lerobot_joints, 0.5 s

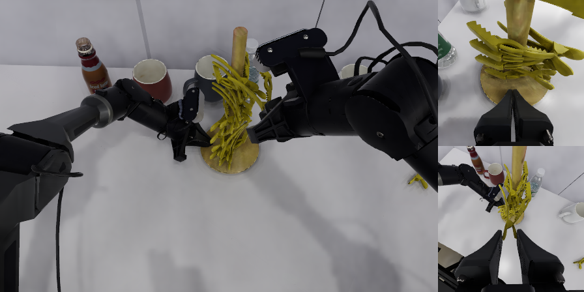R joints 41 82 -90 -10 65 13, 304 -77 298, 52 29 -80, 49 -87 0, 23. L joints -17 131 -94 -54 54 105, 431 29 20, 3 -72 -70, -100 -1 -2, 0. Camera 1 4 695, 53 0 -85, 2 -100 2
{"right_j1.pos": 41.0, "right_j2.pos": 82.0, "right_j3.pos": -90.1, "right_j4.pos": -10.3, "right_j5.pos": 65.0, "right_j6.pos": 13.4, "right_grip.pos": 23, "left_j1.pos": -16.7, "left_j2.pos": 130.9, "left_j3.pos": -93.8, "left_j4.pos": -54.5, "left_j5.pos": 54.4, "left_j6.pos": 104.8, "left_grip.pos": 0}

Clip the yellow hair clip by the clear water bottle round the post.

{"right_j1.pos": 41.1, "right_j2.pos": 81.9, "right_j3.pos": -90.6, "right_j4.pos": -11.3, "right_j5.pos": 64.6, "right_j6.pos": 13.9, "right_grip.pos": 0, "left_j1.pos": -16.7, "left_j2.pos": 131.5, "left_j3.pos": -93.7, "left_j4.pos": -53.0, "left_j5.pos": 54.0, "left_j6.pos": 104.1, "left_grip.pos": 0}
